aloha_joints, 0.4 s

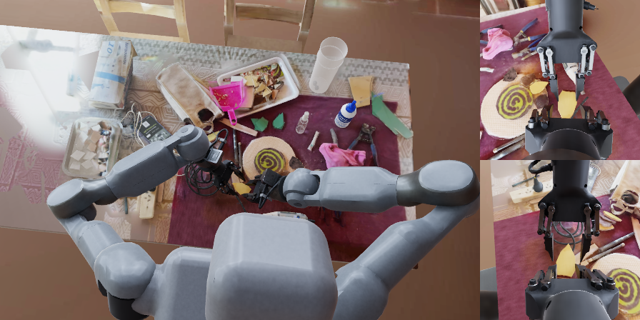R joints 41 47 -105 124 85 -24 9, 331 -2 123, 13 48 -87, 96 -27 0, 38. L joints 16 -46 34 -105 -4 27 70, 338 18 121, -18 -54 -82, -95 32 0, 56. Camera 21 7 1380, 31 2 -95, 10 -99 2
[0.279, -0.799, 0.586, -1.829, -0.078, 0.475, 1.213, 0.63, 0.713, 0.821, -1.836, 2.171, 1.487, -0.427, 0.150, 0.42]

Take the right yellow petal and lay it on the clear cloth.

[0.262, -0.796, 0.614, -1.826, -0.096, 0.468, 1.196, 0.00, 0.713, 0.821, -1.838, 2.171, 1.488, -0.426, 0.151, 0.00]
